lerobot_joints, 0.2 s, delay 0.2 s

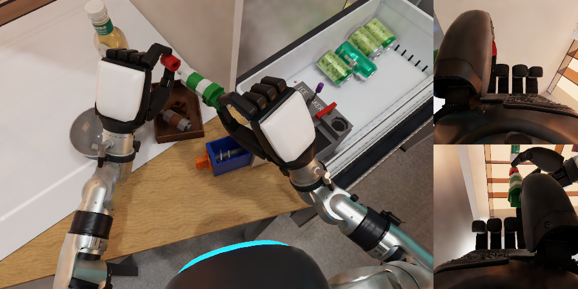R joints -7 -50 22 -27 -48 6 -48, 320 -52 212, 48 87 -4, 5 2 100, 11, tips -62 88 181, -68 116 186, -56 85 122, -74 95 117, -93 101 109. L joints -43 37 -29 19 43 -14 41, 446 13 198, 62 -78 -9, -12 2 -99, 24, tips -25 -74 195, -26 -119 200, -29 -83 134, -49 -88 131, -70 -93 128. Camera 72 19 630, 40 -10 -91, -25 -97 0
{"right_j1.pos": -6.6, "right_j2.pos": -49.7, "right_j3.pos": 22.2, "right_j4.pos": -27.3, "right_j5.pos": -47.7, "right_j6.pos": 6.2, "right_j7.pos": -47.9, "right_grip.pos": 11, "right_thumb_x.pos": -61.9, "right_thumb_y.pos": 87.5, "right_thumb_z.pos": 181.1, "right_index_x.pos": -67.6, "right_index_y.pos": 116.1, "right_index_z.pos": 185.9, "right_middle_x.pos": -55.9, "right_middle_y.pos": 85.2, "right_middle_z.pos": 122.0, "right_ring_x.pos": -74.3, "right_ring_y.pos": 94.9, "right_ring_z.pos": 116.7, "right_little_x.pos": -92.5, "right_little_y.pos": 101.3, "right_little_z.pos": 108.6, "left_j1.pos": -43.2, "left_j2.pos": 36.6, "left_j3.pos": -28.9, "left_j4.pos": 19.0, "left_j5.pos": 42.7, "left_j6.pos": -14.0, "left_j7.pos": 40.9, "left_grip.pos": 25, "left_thumb_x.pos": -24.8, "left_thumb_y.pos": -73.6, "left_thumb_z.pos": 194.9, "left_index_x.pos": -25.8, "left_index_y.pos": -119.1, "left_index_z.pos": 200.2, "left_middle_x.pos": -29.1, "left_middle_y.pos": -83.1, "left_middle_z.pos": 134.3, "left_ring_x.pos": -49.1, "left_ring_y.pos": -87.5, "left_ring_z.pos": 130.6, "left_little_x.pos": -69.9, "left_little_y.pos": -92.8, "left_little_z.pos": 128.1}

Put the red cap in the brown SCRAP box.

{"right_j1.pos": 22.0, "right_j2.pos": -62.1, "right_j3.pos": 7.7, "right_j4.pos": -41.1, "right_j5.pos": -47.4, "right_j6.pos": 14.8, "right_j7.pos": -48.3, "right_grip.pos": 0, "right_thumb_x.pos": -62.0, "right_thumb_y.pos": 87.2, "right_thumb_z.pos": 181.2, "right_index_x.pos": -67.4, "right_index_y.pos": 115.4, "right_index_z.pos": 185.5, "right_middle_x.pos": -55.9, "right_middle_y.pos": 85.2, "right_middle_z.pos": 121.9, "right_ring_x.pos": -74.3, "right_ring_y.pos": 94.9, "right_ring_z.pos": 116.7, "right_little_x.pos": -92.5, "right_little_y.pos": 101.3, "right_little_z.pos": 108.6, "left_j1.pos": -51.4, "left_j2.pos": 46.4, "left_j3.pos": -32.1, "left_j4.pos": 20.0, "left_j5.pos": 42.8, "left_j6.pos": -17.6, "left_j7.pos": 22.4, "left_grip.pos": 7, "left_thumb_x.pos": -24.7, "left_thumb_y.pos": -73.6, "left_thumb_z.pos": 194.9, "left_index_x.pos": -25.8, "left_index_y.pos": -119.0, "left_index_z.pos": 200.1, "left_middle_x.pos": -29.1, "left_middle_y.pos": -83.1, "left_middle_z.pos": 134.3, "left_ring_x.pos": -49.1, "left_ring_y.pos": -87.5, "left_ring_z.pos": 130.6, "left_little_x.pos": -69.9, "left_little_y.pos": -92.8, "left_little_z.pos": 128.1}
